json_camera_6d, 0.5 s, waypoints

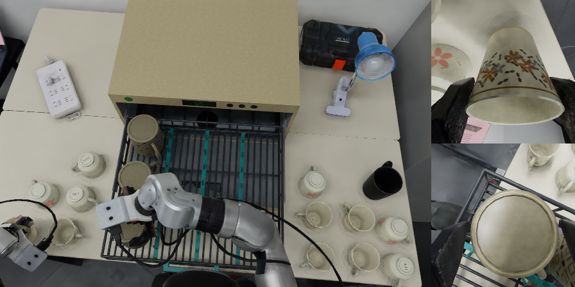R -192 173 759, -54 52 66, -38 -85 36, 81. L -482 218 867, -30 13 95, -64 71 -30, 65. Camera 958, 0 -40 -92
{"right": {"position": [-0.192, 0.173, 0.759], "rotation": [-0.750, 0.060, -0.659, -0.382, -0.853, 0.357], "gripper": 0.081}, "left": {"position": [-0.482, 0.218, 0.867], "rotation": [0.708, 0.695, 0.125, -0.642, 0.707, -0.298], "gripper": 0.065}}

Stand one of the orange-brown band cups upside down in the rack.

{"right": {"position": [-0.155, 0.103, 0.685], "rotation": [-0.414, -0.355, -0.838, -0.322, -0.804, 0.500], "gripper": 0.069}, "left": {"position": [-0.390, 0.152, 0.773], "rotation": [0.824, 0.567, -0.020, -0.543, 0.798, 0.263], "gripper": 0.048}}
